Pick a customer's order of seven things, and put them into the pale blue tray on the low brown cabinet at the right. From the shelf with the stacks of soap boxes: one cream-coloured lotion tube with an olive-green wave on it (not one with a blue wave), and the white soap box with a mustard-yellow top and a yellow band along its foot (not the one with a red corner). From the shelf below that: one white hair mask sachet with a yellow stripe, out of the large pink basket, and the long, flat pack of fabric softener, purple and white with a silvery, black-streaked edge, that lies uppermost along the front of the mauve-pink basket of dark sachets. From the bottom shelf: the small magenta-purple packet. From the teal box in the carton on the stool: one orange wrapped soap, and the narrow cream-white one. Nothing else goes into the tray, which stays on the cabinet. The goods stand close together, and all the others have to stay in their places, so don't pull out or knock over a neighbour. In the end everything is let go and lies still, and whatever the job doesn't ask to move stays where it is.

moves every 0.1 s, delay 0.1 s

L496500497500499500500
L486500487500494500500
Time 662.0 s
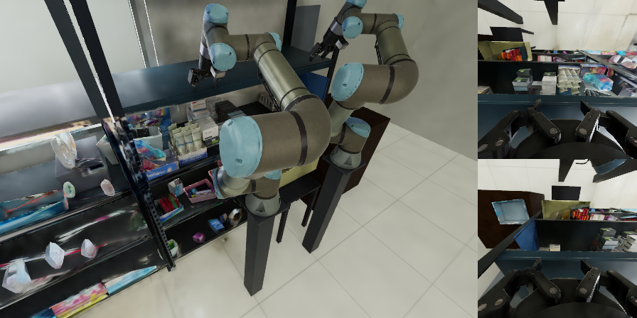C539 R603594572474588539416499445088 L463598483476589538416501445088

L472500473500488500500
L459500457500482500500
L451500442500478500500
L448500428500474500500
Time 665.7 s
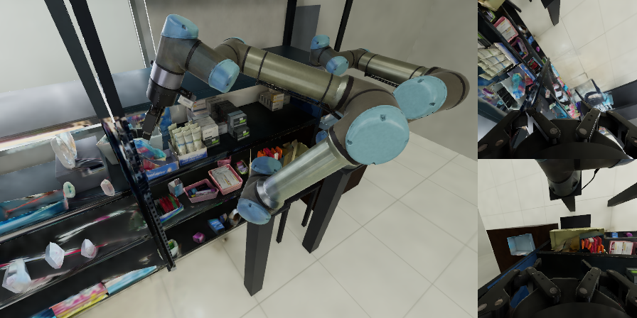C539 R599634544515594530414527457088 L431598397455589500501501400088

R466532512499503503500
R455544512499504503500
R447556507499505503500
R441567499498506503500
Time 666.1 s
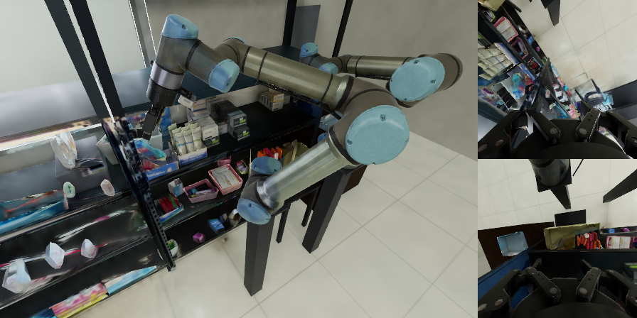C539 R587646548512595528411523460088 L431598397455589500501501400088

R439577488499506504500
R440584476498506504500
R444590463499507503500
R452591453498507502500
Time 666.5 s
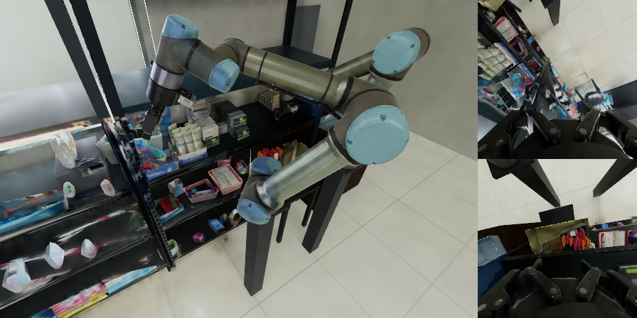C539 R565674543510596526408519467088 L431598397455589500501501400088

R463590444499507502500
R475586439499507502500
R486579437500507501500
R496570440500506501500
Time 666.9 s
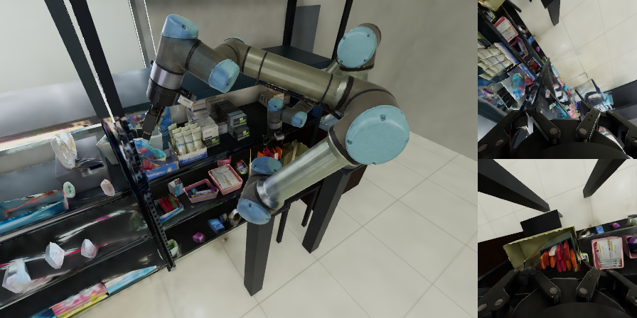C539 R552706523510597524404516475088 L431598397455589500501501400088

R504560446500505501500
R509549455500504501500
R509535466500503500500
R506521479
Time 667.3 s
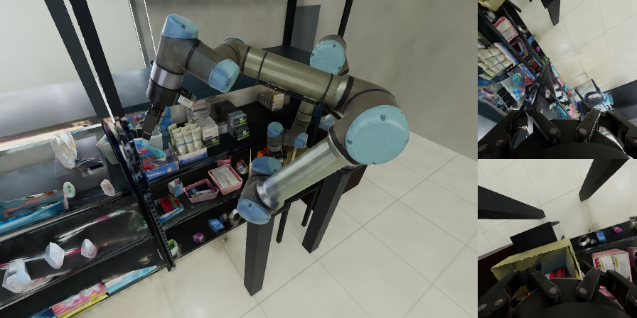C539 R554727505510597523403515481088 L431598397455589500501501400088

R503509491
R501503498
hold
hold
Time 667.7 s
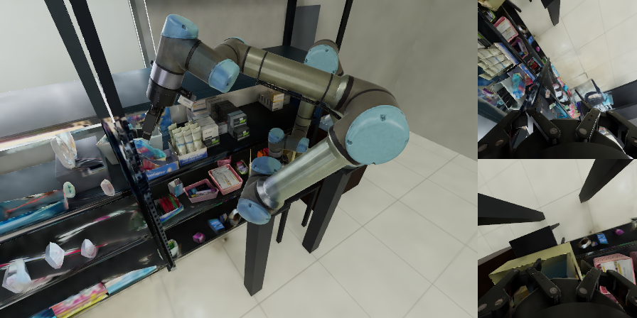C539 R555731501511597523403515482088 L431598397455589500501501400088

hold
R494501502501501501500
R478505506503503505500
R453510512506506510500
R429516516509509516500
R411520518510512521500
R399524515510514527500
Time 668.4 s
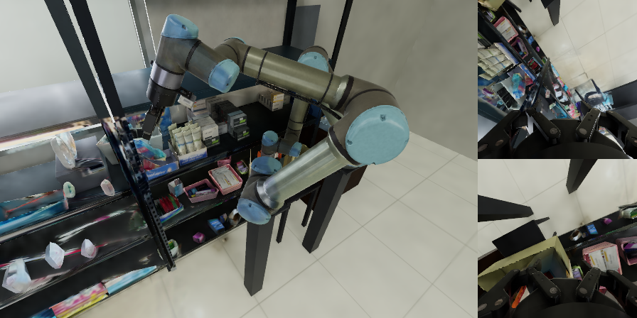C539 R537735505499595531400502491088 L431598397455589500501501400088

R392528509509516531500
R391532501507517535500
R396534493505518538500
R408536484501518540500
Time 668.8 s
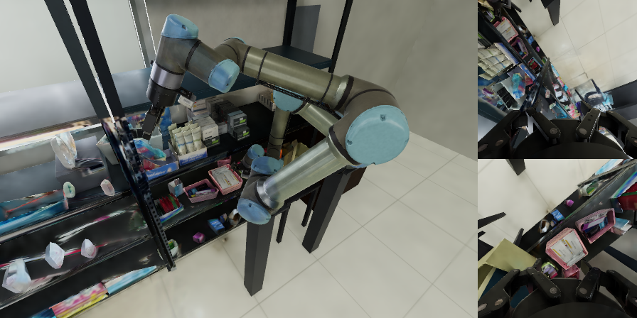C539 R498745508470585543408463509088 L431598397455589500501501400088

R422536476498517541500
R438536471495515540500
R455535468493513538500
R471531468491511535500
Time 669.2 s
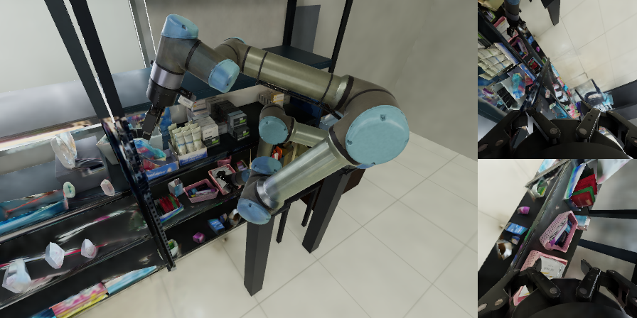C539 R470757500441563551441424527088 L431598397455589500501501400088

R485528470490509531500
R494523475491507526500
R499518481493505520500
R502511488495503513500
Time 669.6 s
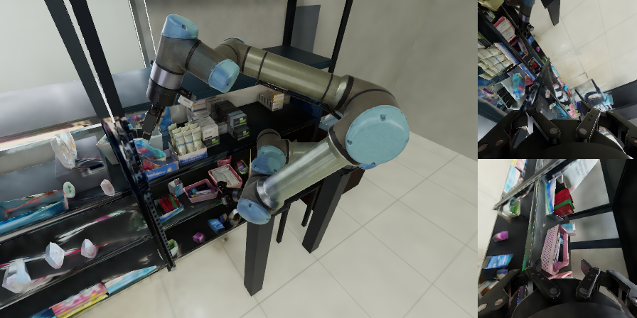C539 R465767489427544552477412542088 L431598397455589500501501400088

R501505494498501506500
R500501498
hold
hold
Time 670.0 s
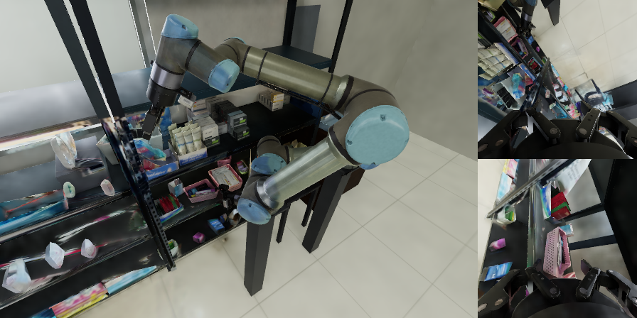C539 R465769487424539552485412545088 L431598397455589500501501400088

hold
R497503503500500500460
R493506507500500500460
R490508510500500500460
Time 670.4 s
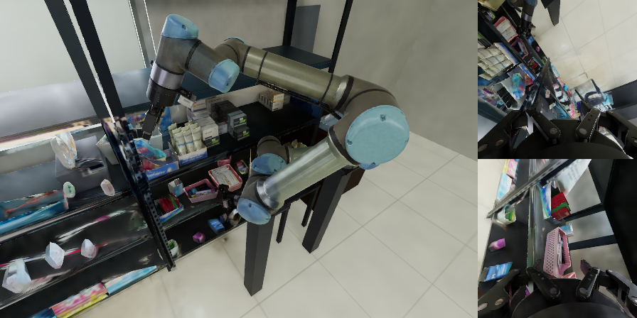C539 R464769488424539552485412545079 L431598397455589500501501400088

R490508510500500499463
R491508510500501499478
R490508510500501500487
R490507510
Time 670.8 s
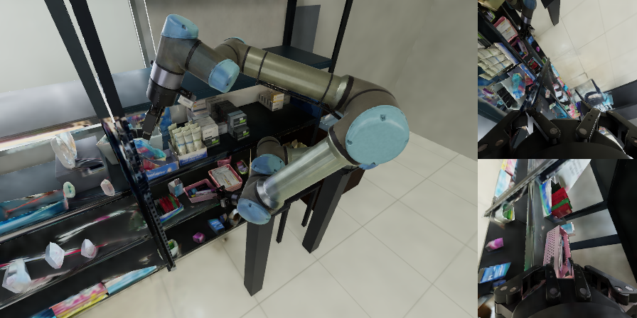C539 R461772491425540552485412545033 L431598397455589500501501400088

R490507509
R492506507
R493505506
R494503505
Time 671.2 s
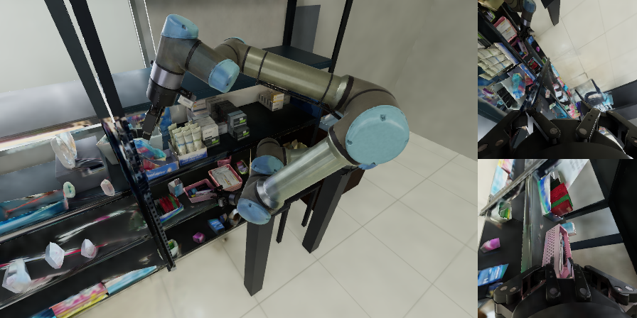C539 R458774494424539553485412545033 L431598397455589500501501400088

R494503504
R497502502
R499502502
R500501501500500499468
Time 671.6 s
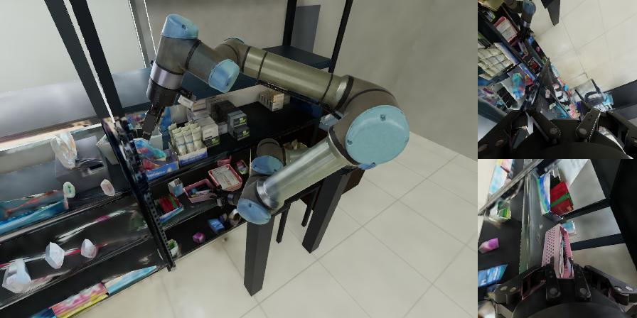C539 R456775495424539553485412545033 L431598397455589500501501400088

R500500501500500499468
R500500500500500500470
R499498500500500500486
R499499500500500500493
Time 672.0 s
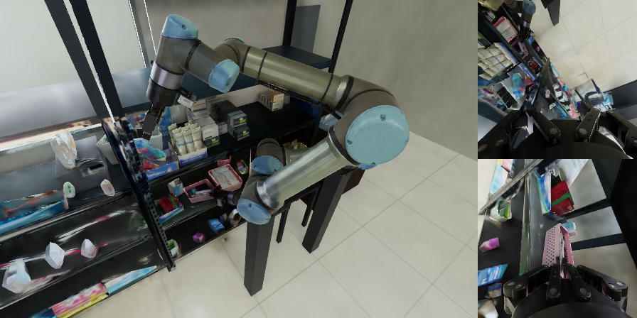C539 R456775495425539553485412545008 L431598397455589500501501400088

R500501500500500499494
R500500500500500500494
R500500500500500500494
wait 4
R501495499
R501490498
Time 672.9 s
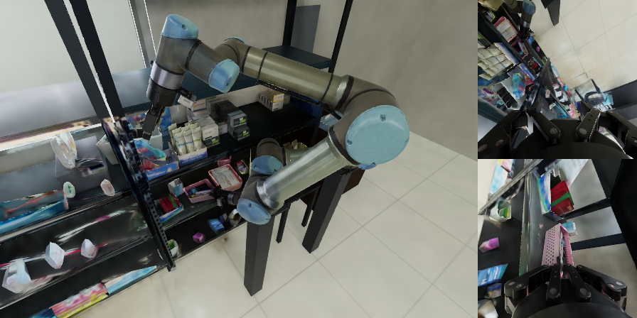C539 R456775495425540553485412545007 L431598397455589500501501400088

R501485498
R500484497
R501484496
R502485494
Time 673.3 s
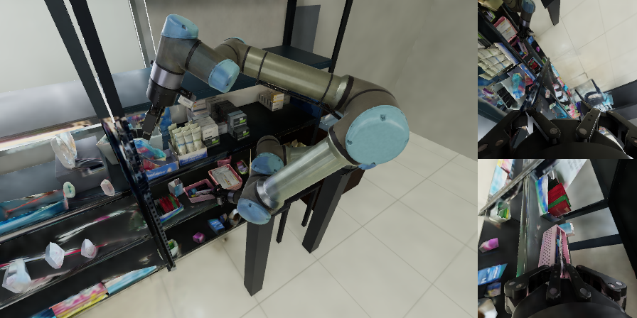C539 R457771494425540553484412545006 L431598397455589500501501400088

R502486493
R502486492
R502487492
R503487492
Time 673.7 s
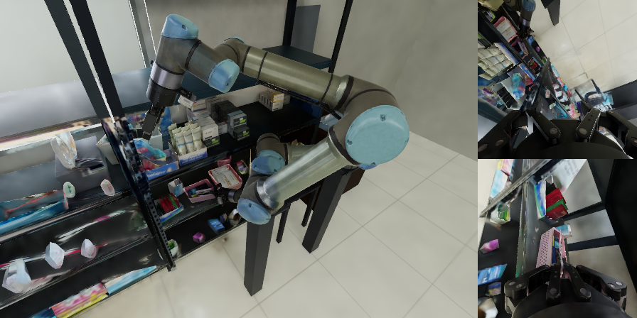C539 R458766492425540553484412545006 L431598397455589500501501400088

R503487492
R503486491
R501490494
R500495498
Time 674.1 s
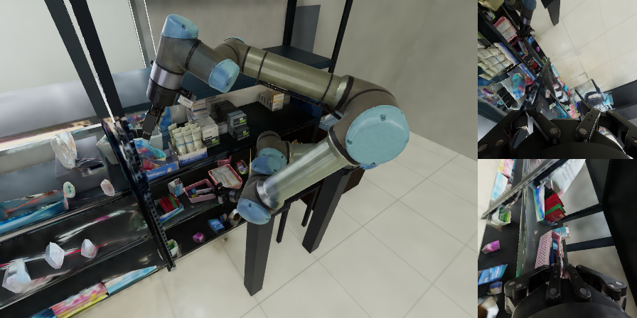C539 R459762489425540553484412545006 L431598397455589500501501400088

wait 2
R500497501
R501493503499500498495
R504487507498501494495
R508480511497503490495
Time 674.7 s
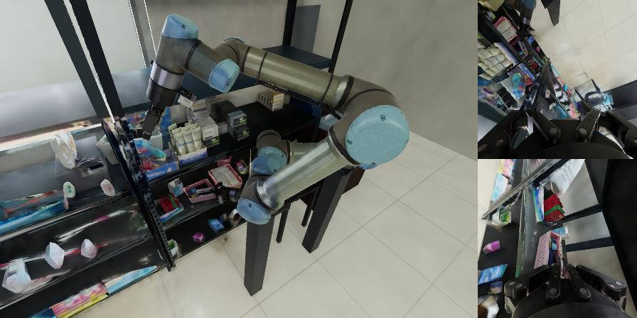C539 R459760489426541552483412545006 L431598397455589500501501400088

R515474514497504487495
R524468515497505485495
R536463517496505483495
R549461517495506482495
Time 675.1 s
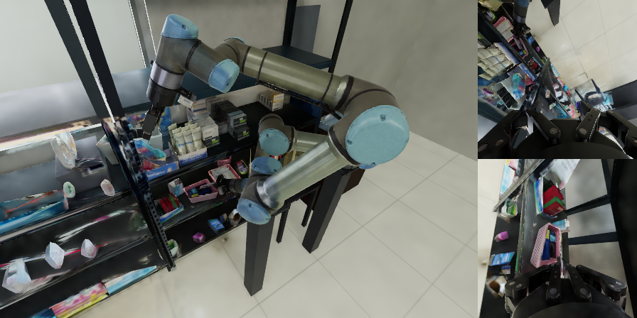C539 R466751494436555554471418549006 L431598397455589500501501400088

R564459517495507480495
R577458515495508479495
R591458512495508478495
R604460509494509478495
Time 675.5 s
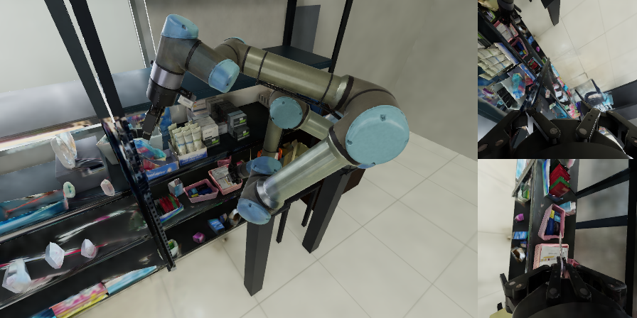C539 R490737500458572555456431557006 L431598397455589500501501400088

R613463505494508479495
R619467501495509479495
R620471497496508480495
R618475494496508482495
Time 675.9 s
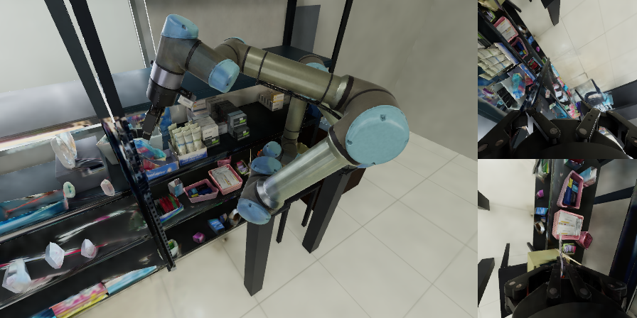C539 R531724501485584552446448567006 L431598397455589500501501400088

R611479492496507484495
R599484491497506486495
R582488491498505488495
R563492493498504491495
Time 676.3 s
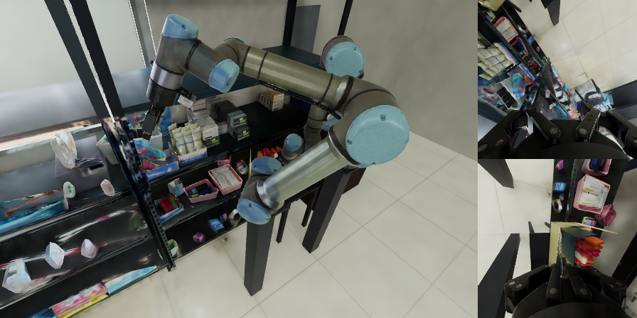C539 R570716498507587549443463573006 L431598397455589500501501400088

R539495495499503495495
R517498497
R504500499
hold
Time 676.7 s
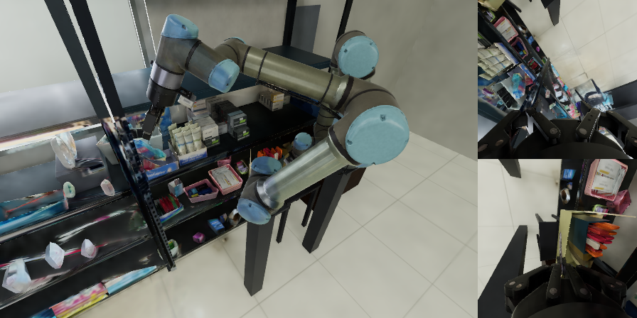C539 R583715497514587548443467576006 L431598397455589500501501400088

hold
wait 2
R500499501
R500499505499501500495
R499498510498502500495
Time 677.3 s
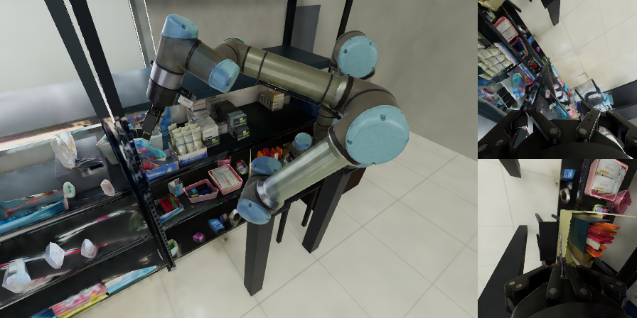C539 R583715497514587548443467576006 L431598397455589500501501400088

R499497516497503500495
R498495521496504500495
R499494527495505500495
R501493532495506500495
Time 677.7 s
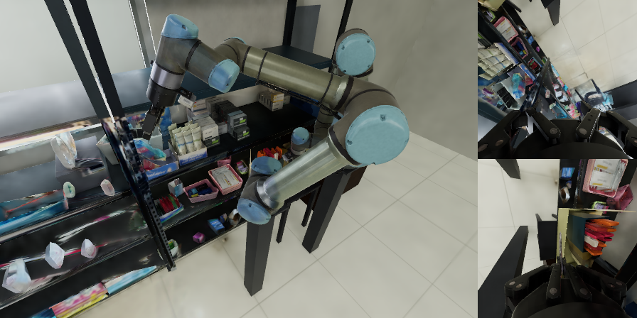C539 R583713503516588544446470579006 L431598397455589500501501400088

R503492537495507501495
R505491541495507502495
R508490545495508503495
R513488549495507503495
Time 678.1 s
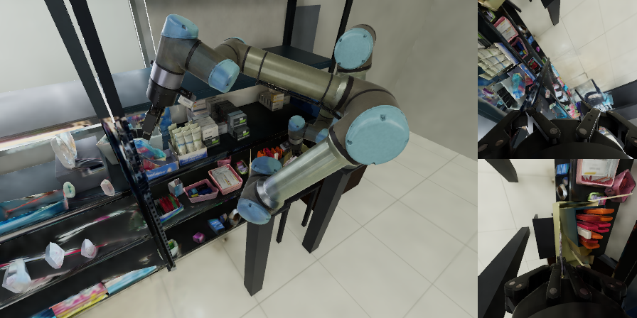C539 R584711517518591537454475585006 L431598397455589500501501400088

R518487552496508504495
R524485554497507504495
R530485554498508504495
R536483555499507504495
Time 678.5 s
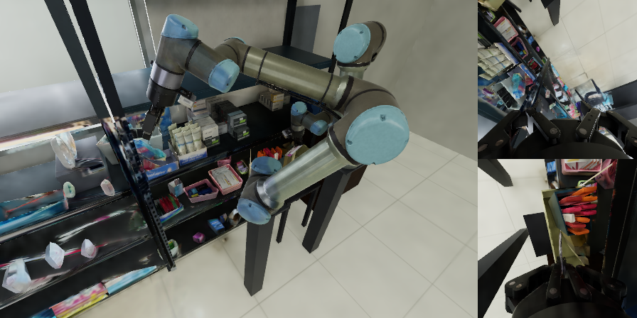C539 R591706536517594531463477590006 L431598397455589500501501400088

R541483553500507504495
R547481552502507504495
R553480547503507503495
R558480543503507502495
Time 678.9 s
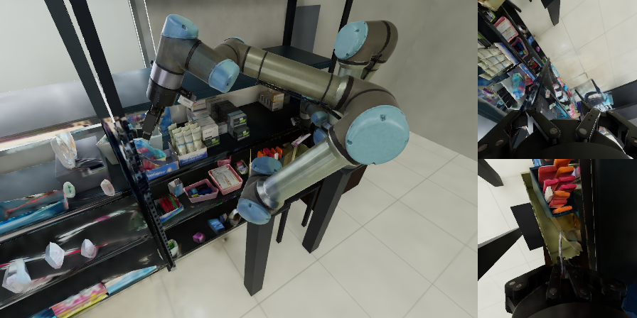C539 R606699555515594530472475593006 L431598397455589500501501400088

R561480537504506501495
R563480532504506500495
R564479526505506499495
R563480520505505499495
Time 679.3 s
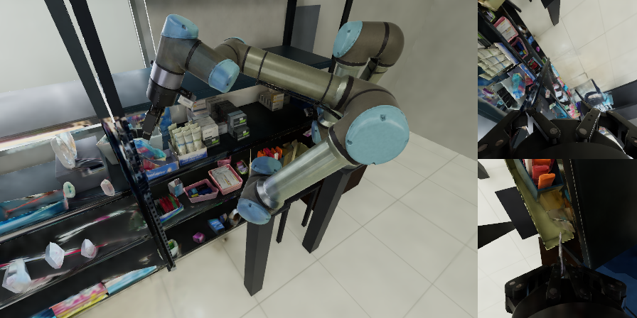C539 R628692569517593533480470593006 L431598397455589500501501400088

R561481515505505498495
R557483509504504497495
R552484505504504496495
R547485503503504496495
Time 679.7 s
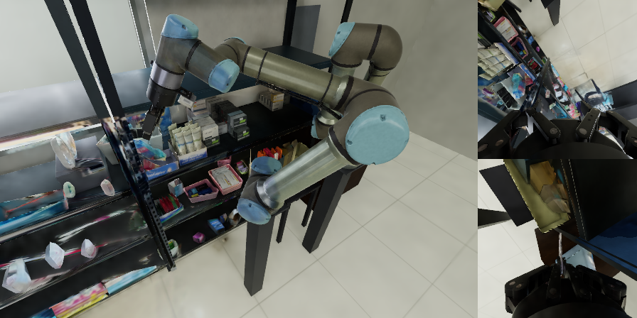C539 R650685574521590537485466593006 L431598397455589500501501400088

R540487500503503497495
R533490499502503497495
R524492498502502498495
R514496499
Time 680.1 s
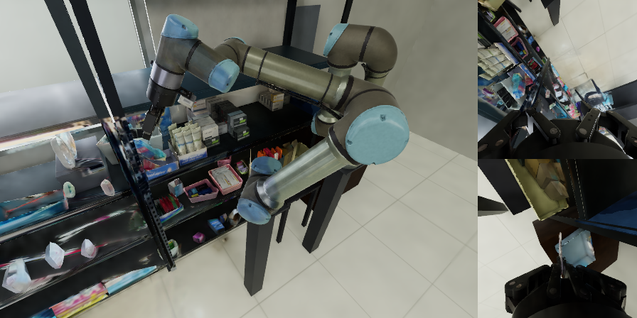C539 R664681574527588539487463592006 L431598397455589500501501400088

R506498499
hold
hold
hold
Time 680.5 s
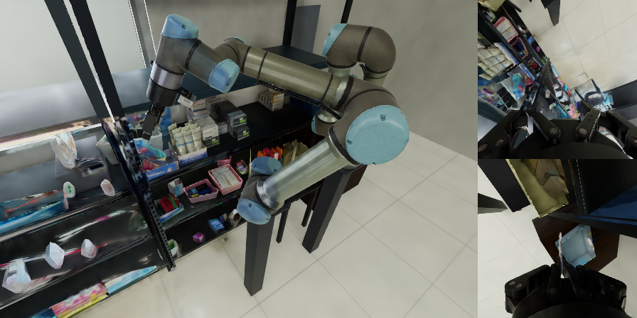C539 R666680574528588539488462592006 L431598397455589500501501400088

hold
R501500505501501501495
R507499517505505505495
R515498536510511510495
R525498553514517516495
R533501565517521521495
R542506570519523524495
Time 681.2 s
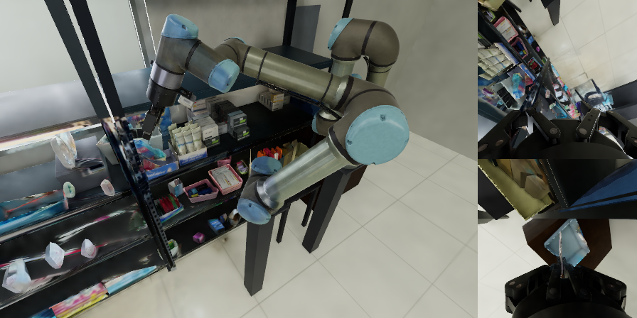C539 R672680587522586547507451587006 L431598397455589500501501400088

R547513571520524526495
R549519567520523527495
R548525559519521528495
R544528548517519526495
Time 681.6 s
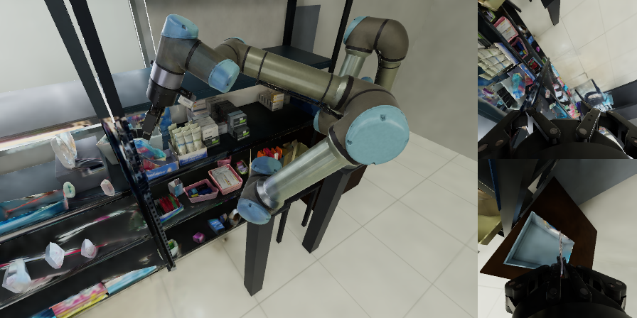C539 R689685612510577562548441565006 L431598397455589500501501400088

R538527538514516523495
R528523526510512518495
R518515515506507511495
R508508506503503505495
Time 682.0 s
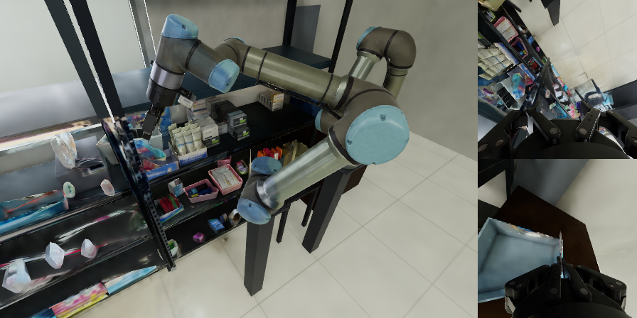C539 R701693625503568573574449544006 L431598397455589500501501400088

R503502502
hold
hold
hold
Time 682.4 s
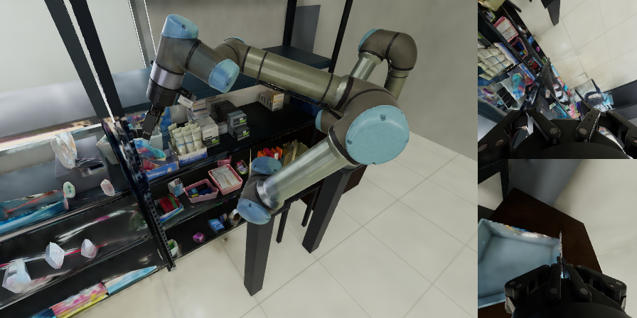C539 R703695626503567574576450542006 L431598397455589500501501400088

R501506500
R502511499
R503515498
R503515498
R503515498
